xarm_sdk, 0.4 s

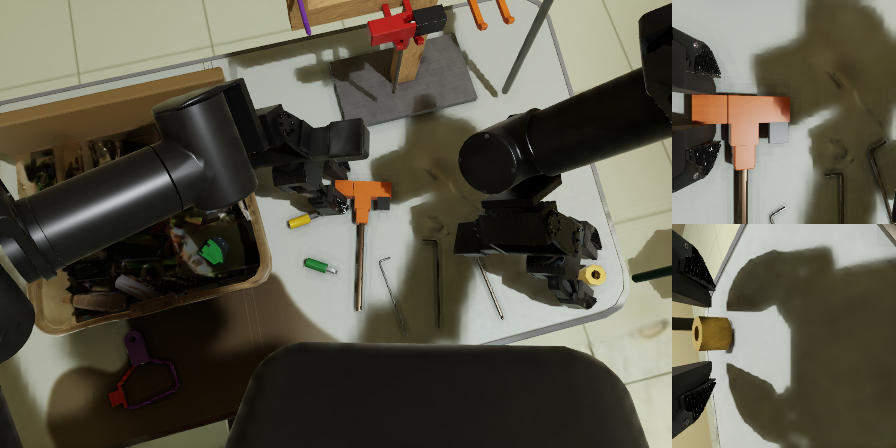R 171 -389 -8, -31 -64 -70, 90 -44 0, 50. L 397 -42 -17, -12 -45 -89, -96 27 0, 26. Camera 156 24 780, 23 -5 -97, -23 -97 0
right.set_servo_cartesian([170.5, -388.8, -8.3, -180.0, 45.3, 64.1])
right.set_gripper_position(519)
left.set_servo_cartesian([397.1, -42.2, -16.6, -179.9, -27.7, -105.7])
left.set_gripper_position(267)

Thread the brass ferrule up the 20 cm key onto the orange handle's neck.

right.set_servo_cartesian([168.0, -392.4, -13.4, -180.0, 45.1, 64.0])
right.set_gripper_position(480)
left.set_servo_cartesian([397.2, -42.1, -16.6, -179.9, -27.7, -105.8])
left.set_gripper_position(0)
